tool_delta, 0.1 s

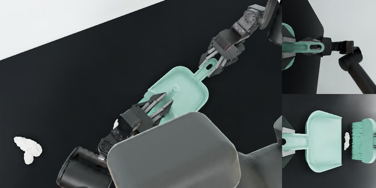R 202 1085 390, -51 74 -45, -67 -1 74, 30. L 66 1000 265, 73 17 66, 67 0 -75, 19. Camera 1128, 0 96 27, 100 0 0

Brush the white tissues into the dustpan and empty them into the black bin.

R497499505500500500470 L497500516500500500481
